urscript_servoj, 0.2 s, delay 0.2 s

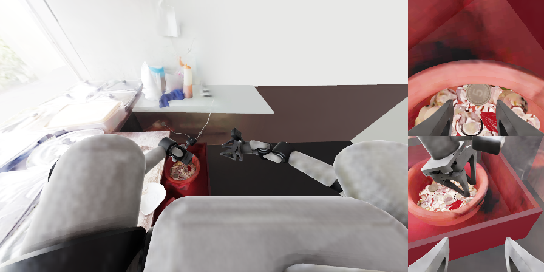R joints -2 61 -28 -127 26 11 -38, 435 -39 36, 22 87 -44, 97 -25 -1, 45. L joints -7 45 -31 -116 36 60 3, 465 148 -88, 36 -23 -90, -57 -82 -1, 35. Torso joints 694. Base. Camera 64 58 513, 70 0 -71, 0 -100 0
servoj([-0.0422, 1.0688, -0.4886, -2.2252, 0.4517, 0.1938, -0.6560]) # right
rq_move(127) # right
servoj([-0.1294, 0.7938, -0.5418, -2.0310, 0.6347, 1.0443, 0.0440]) # left
rq_move(155) # left
set_torso([0.694])
set_base([0.000, 0.000, 0.0000])

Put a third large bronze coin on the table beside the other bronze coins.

rq_move(124) # right
servoj([-0.0950, 0.7648, -0.5293, -2.0205, 0.5640, 1.0433, 0.0018]) # left
rq_move(157) # left
set_base([0.000, 0.000, -0.0004])
